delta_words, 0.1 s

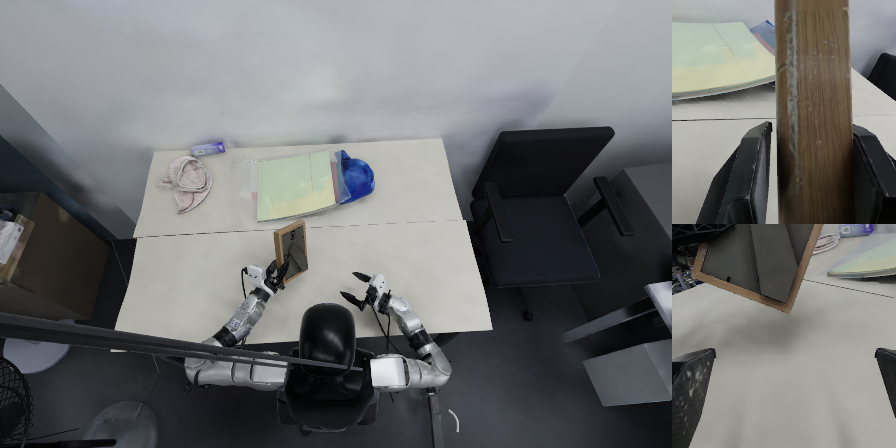R 43 1087 394, -87 5 49, 49 25 84, 75. L -161 1032 446, 46 4 89, 83 -39 -41, 28. Camera 1192, 0 87 49, 100 0 0

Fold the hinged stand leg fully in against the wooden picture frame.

R right 28 up 14 near 12 tipaway 1 tipleft 1 open 6 L left 22 down 12 near 1 tipnear 3 ccw 10 tipright 6 close 28
